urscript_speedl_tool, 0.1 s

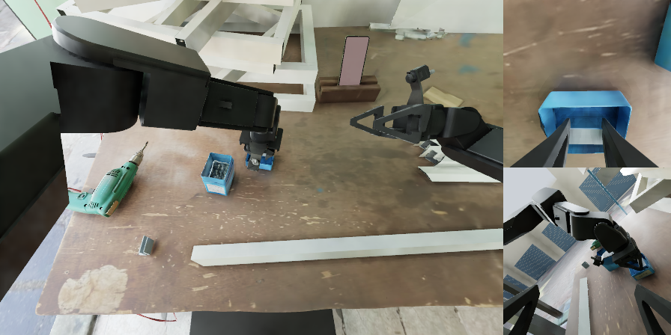R 227 350 308, -100 1 0, 1 71 70, 99. L 16 532 353, -1 100 -1, -98 -1 22, 32. Base. Camera 560, -1 86 51, 100 2 0

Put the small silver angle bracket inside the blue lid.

speedl(in_tool([0.000, 0.000, 0.000, 0.00, 0.00, 0.00]), a=5) # right
rq_move(1) # right
speedl(in_tool([0.000, 0.000, 0.000, 0.00, 0.00, 0.00]), a=5) # left
rq_move(199) # left
set_base([0.000, 0.000, 0.00])
